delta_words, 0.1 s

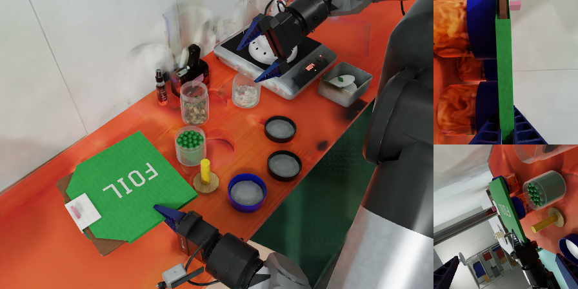R 80 548 714, -78 37 -51, 46 88 -7, 103. L -127 669 373, -84 0 54, 0 -100 1, 12. Camera 772, 0 77 64, 100 0 0

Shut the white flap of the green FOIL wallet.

R right 6 away 5 tipnear 18 cw 5 tipright 5 open 1 L left 2 down 8 away 1 tipaway 1 close 12
